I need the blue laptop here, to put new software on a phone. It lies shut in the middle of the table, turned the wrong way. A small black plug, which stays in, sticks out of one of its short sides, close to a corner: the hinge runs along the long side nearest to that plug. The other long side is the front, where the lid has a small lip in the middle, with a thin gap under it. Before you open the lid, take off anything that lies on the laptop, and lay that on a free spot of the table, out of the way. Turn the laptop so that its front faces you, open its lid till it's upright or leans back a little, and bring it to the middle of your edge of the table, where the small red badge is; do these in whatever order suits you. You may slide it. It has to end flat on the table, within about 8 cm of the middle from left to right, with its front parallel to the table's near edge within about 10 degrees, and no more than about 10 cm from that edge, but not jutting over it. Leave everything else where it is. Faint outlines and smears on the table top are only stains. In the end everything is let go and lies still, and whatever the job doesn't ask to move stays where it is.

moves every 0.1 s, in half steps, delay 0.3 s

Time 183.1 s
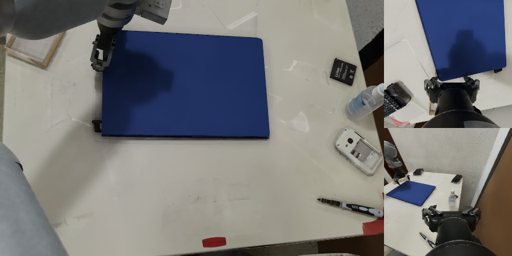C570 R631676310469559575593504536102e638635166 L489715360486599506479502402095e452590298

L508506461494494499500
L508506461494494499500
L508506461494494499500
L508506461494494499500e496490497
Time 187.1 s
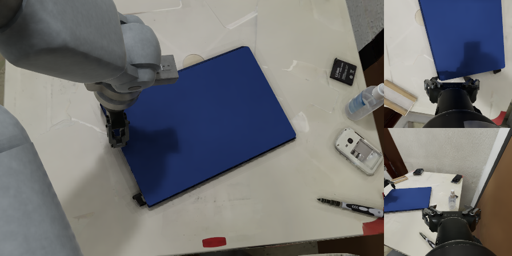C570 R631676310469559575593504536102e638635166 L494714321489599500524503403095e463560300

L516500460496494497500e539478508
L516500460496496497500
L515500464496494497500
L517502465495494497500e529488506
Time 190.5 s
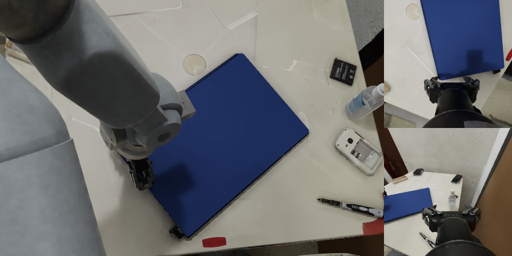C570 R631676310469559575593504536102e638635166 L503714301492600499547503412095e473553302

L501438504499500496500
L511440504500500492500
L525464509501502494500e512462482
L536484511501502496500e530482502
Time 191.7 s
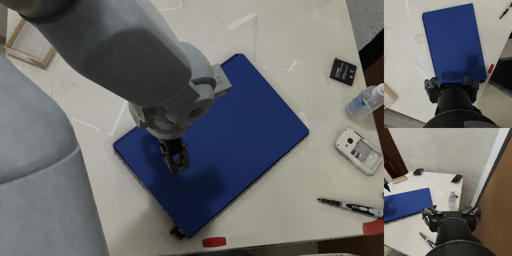C570 R631676310469559575593504536102e638635166 L521700306502600500546499411094e477543298

L560500518501500494500
L573498523504502493500
L543498517e504518511
L544500515501500494500e500524512
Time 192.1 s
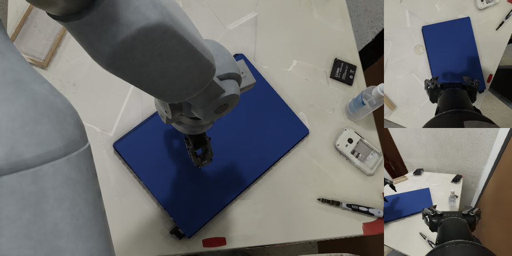C570 R631676310469559575593504536102e638635166 L532700310506600503546500411094e479547300

L559500520501500494500
L574500525504502493500
L545500517e506522511
L544500515503500496500e500528512
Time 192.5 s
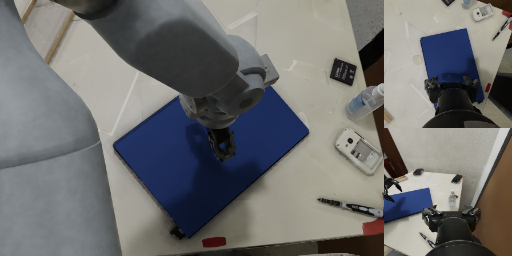C570 R631676310469559575593504536102e638635166 L542700313510599504545499411094e481550303

L559500520503500495500
L575498521504500493500
L543498517
L545498517503500495500e504526509
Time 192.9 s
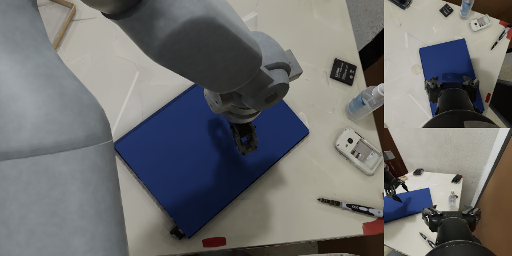C570 R631676310469559575593504536102e638635166 L553700317513599507544500410094e485555305

L561500521504502493500e507538514
L575498521504502493500
L543498517
L543498517501500494500e509524508
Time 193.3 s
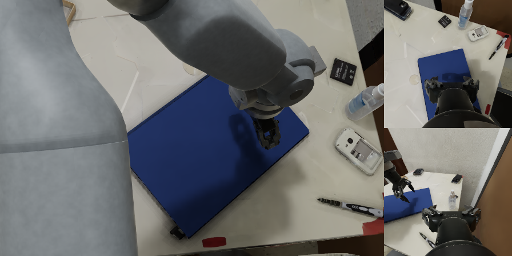C570 R631676310469559575593504536102e638635166 L564700320517598509544500410094e489559308

L557500520502500492500e514536511
L569500522504500493500
L546498515
L538500514503500496500
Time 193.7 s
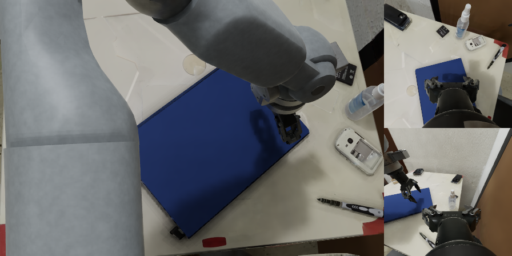C570 R631676310469559575593504536102e638635166 L575700324521597510543500410094e492564309

L538502516e509530506
L538502512501500496500e507534507
L533502511
L523500509501500496500
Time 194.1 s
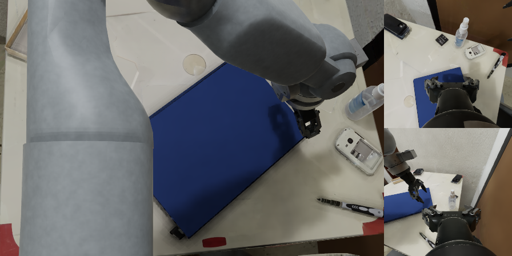C570 R631676310469559575593504536102e638635166 L585700327524596512543501409094e497568311

L517504506
L513508505
L512510502
L512508502500500498500
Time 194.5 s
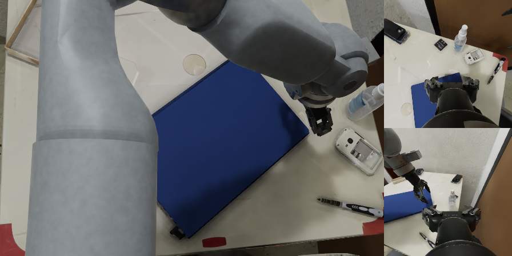C570 R631676310469559575593504536102e638635166 L590700328526596513542500409094e498572312

L509508504e497520504
L509508504e495522503
L510508502500500498500
L507504504
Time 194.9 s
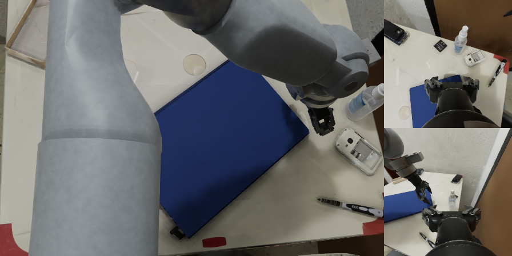C570 R631676310469559575593504536102e638635166 L592702329527595513542500409094e499574312

hold
hold
hold
hold
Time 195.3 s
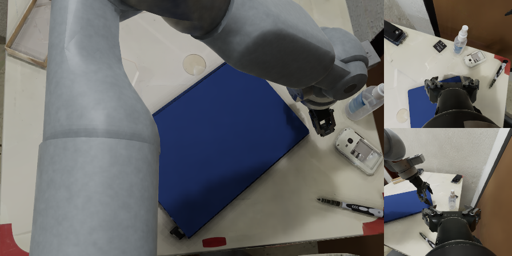C570 R631676310469559575593504536102e638635166 L593704330528595513542500409094e499578312

L500508500
L500516500
L498520498
L498520498
L498520500
L498522500e494526501
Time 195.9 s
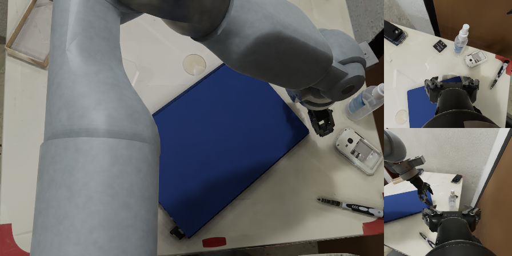C570 R631676310469559575593504536102e638635166 L594705330528595513542500409094e499579312

L498522500e494528501
L498520498
L498518502
L498518502
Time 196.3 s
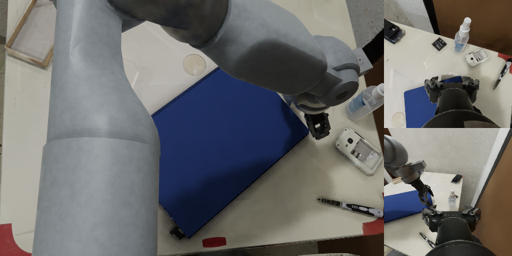C570 R631676310469559575593504536102e638635166 L594710329528595513542500409094e500583313

L496516499
L493508503
L489502506e486510499
L486502507e484508501
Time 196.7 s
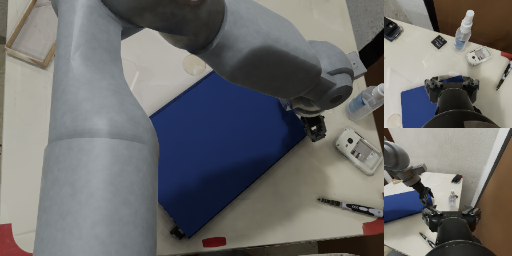C570 R631676310469559575593504536102e638635166 L593713330528595513542500409094e499586313

L489502504
L489500502
L487500503
L484502507500498502500
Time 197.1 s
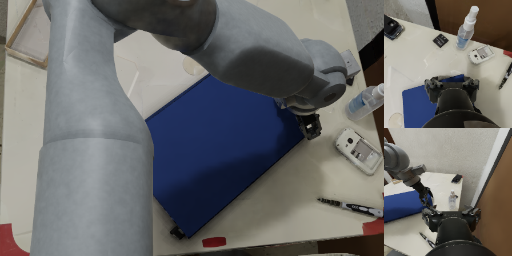C570 R631676310469559575593504536102e638635166 L592714331528595513542500409094e497587313

L483500513500496502500
L480500518499496504500
L477500522501496504500
L474500529501494506500
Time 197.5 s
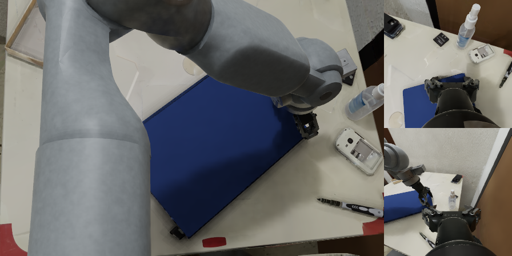C570 R631676310469559575593504536102e638635166 L590714331528595513543499410094e496587313

L471500533500492508500
L470502537500490508500
L472502535503492507500
L470502537503492507500
